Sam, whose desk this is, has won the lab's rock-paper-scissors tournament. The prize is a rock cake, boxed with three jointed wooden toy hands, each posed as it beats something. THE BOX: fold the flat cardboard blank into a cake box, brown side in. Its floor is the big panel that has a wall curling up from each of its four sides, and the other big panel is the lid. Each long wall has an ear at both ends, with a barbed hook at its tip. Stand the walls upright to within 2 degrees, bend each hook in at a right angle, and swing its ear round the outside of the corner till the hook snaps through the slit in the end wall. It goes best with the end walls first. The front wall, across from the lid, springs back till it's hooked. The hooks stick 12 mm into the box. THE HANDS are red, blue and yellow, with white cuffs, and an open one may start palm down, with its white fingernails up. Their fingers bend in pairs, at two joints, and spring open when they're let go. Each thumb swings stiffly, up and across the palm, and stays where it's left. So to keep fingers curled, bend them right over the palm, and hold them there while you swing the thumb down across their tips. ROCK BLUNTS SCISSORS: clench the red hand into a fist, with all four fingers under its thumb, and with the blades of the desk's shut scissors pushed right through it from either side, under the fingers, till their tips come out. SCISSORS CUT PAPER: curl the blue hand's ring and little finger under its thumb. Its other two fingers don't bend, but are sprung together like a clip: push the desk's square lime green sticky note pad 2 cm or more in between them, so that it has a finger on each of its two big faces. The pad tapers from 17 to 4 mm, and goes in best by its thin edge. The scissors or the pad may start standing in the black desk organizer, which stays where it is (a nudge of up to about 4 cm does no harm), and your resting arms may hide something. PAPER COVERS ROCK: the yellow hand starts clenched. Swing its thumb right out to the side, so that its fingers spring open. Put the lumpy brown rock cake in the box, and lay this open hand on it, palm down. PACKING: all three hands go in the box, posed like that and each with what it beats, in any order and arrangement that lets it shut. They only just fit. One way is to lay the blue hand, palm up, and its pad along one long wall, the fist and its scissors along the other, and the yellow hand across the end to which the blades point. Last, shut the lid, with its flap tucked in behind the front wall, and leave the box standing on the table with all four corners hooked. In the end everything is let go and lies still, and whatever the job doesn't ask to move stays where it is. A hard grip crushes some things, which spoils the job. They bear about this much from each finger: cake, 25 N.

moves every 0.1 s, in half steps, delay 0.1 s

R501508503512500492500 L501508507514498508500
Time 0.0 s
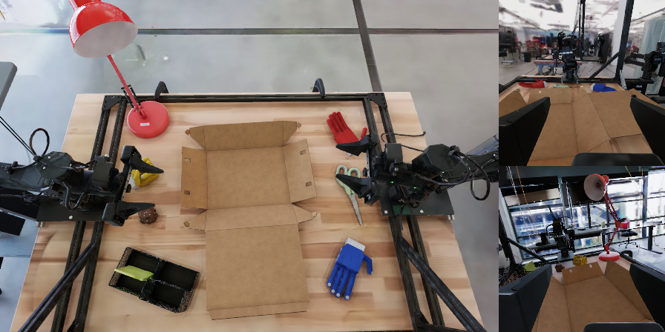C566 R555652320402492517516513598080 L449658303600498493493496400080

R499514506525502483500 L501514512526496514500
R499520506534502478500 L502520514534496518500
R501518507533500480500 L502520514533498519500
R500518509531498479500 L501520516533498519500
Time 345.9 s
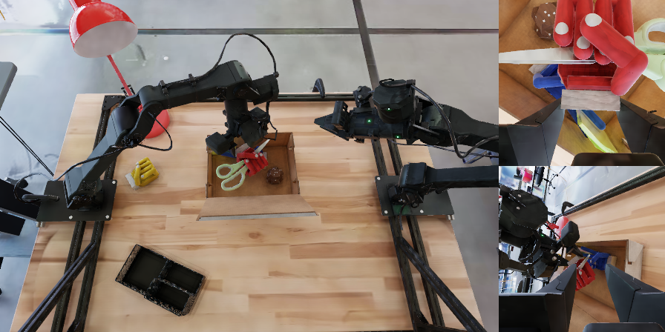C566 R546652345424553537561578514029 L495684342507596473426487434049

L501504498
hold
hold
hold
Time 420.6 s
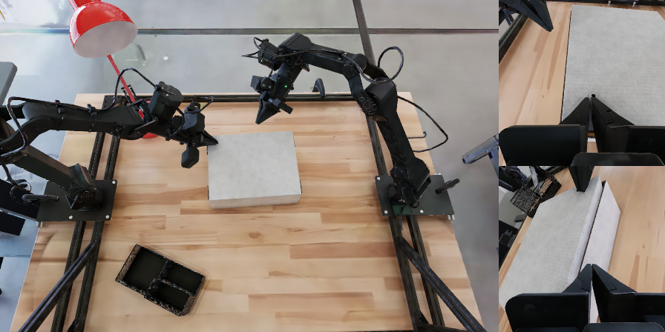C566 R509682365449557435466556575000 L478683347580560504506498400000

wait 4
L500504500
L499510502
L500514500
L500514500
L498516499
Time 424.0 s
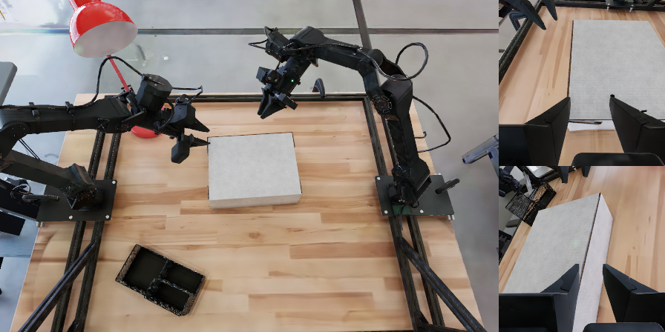C566 R511676367443559443471551581025 L473674347579561504507498400039

R517480506505508502527 L483476499500500500521
R518478504507508503527 L483474499500500500521
R518476504507508503517 L483474499500500500513
R515478505506508501500 L483476499
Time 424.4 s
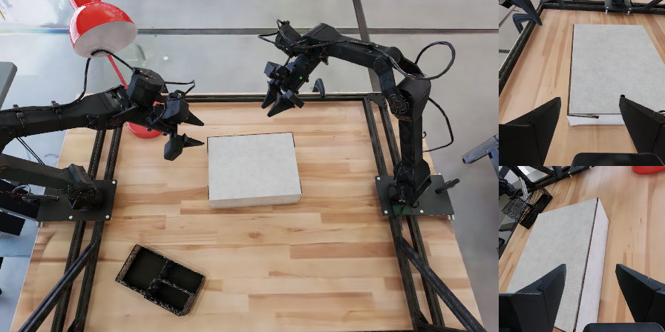C566 R515671368438560449476547585052 L470669346579561504507498400059

R517478506505508502527 L483478499500500500521
R518478504505510502527 L483476499500500500521
R517478506505510502516 L483476499500500500513
R517480506505510502500 L483476499
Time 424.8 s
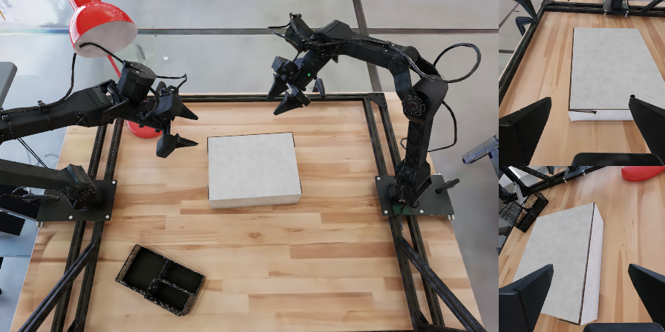C566 R518667369435561454479544588077 L467665346579561504507498400078

R510486502504504502500 L491486500
R504496502 L497494501
hold
hold
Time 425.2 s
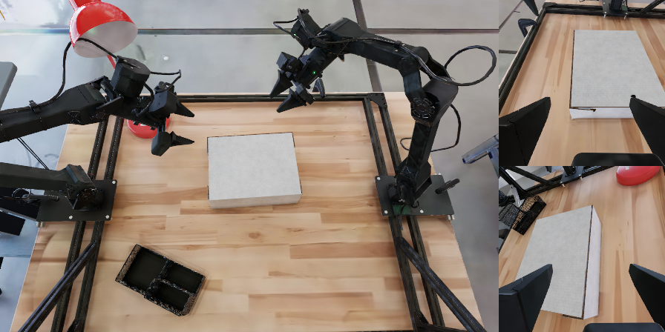C566 R520664370433561458482542589079 L465662346579561504507498400079

hold
hold
hold
hold
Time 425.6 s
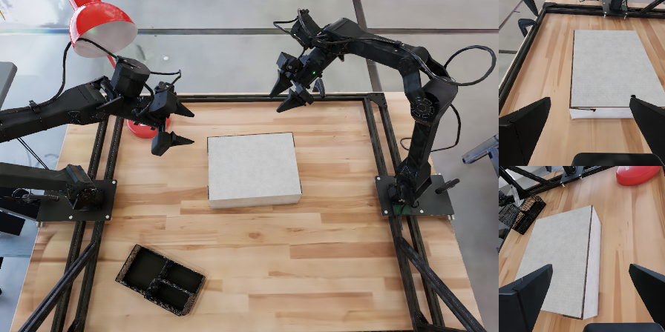C566 R520664370433561458482541589079 L465662346579561504507498400079

hold
hold
hold
hold
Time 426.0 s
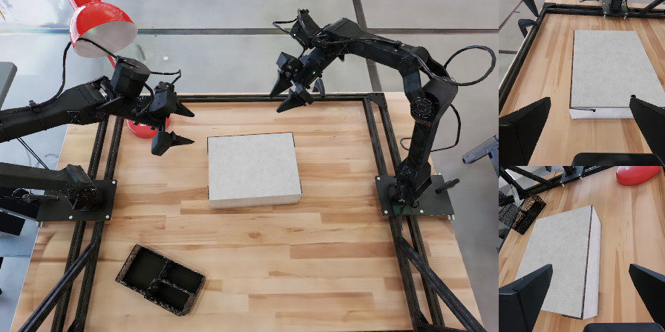C566 R520664370433561458482541589079 L465662346579561504507498400079

hold
hold
hold
hold
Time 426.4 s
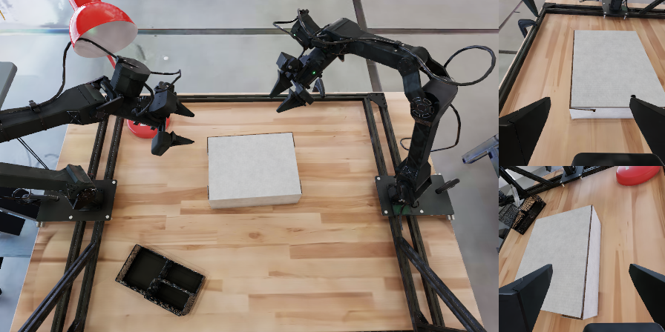C566 R520664370433561458482541589079 L465662346579561504507498400079

done
